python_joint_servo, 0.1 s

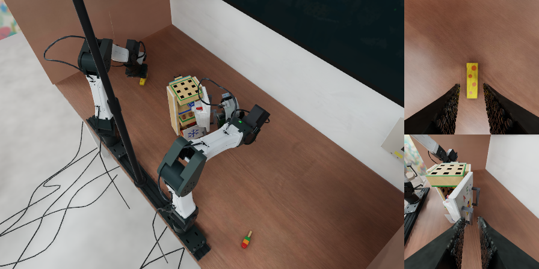R joints 4 88 66 -32 -62 -50, 339 -72 245, 21 90 -39, 97 -23 -1, 22. L joints 38 105 57 -13 -1 -1, 327 506 51, 39 31 -87, 63 -78 0, 42. Camera -168 -549 1070, 38 44 -81, 76 -65 0
right.servo_j([0.078, 1.533, 1.146, -0.555, -1.083, -0.865])
right.gripper.move(0.022)
left.servo_j([0.657, 1.836, 1.002, -0.230, -0.024, -0.018])
left.gripper.move(0.042)

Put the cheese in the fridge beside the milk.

right.servo_j([0.078, 1.532, 1.146, -0.555, -1.083, -0.865])
right.gripper.move(0.023)
left.servo_j([0.645, 1.877, 1.019, -0.200, -0.030, -0.026])
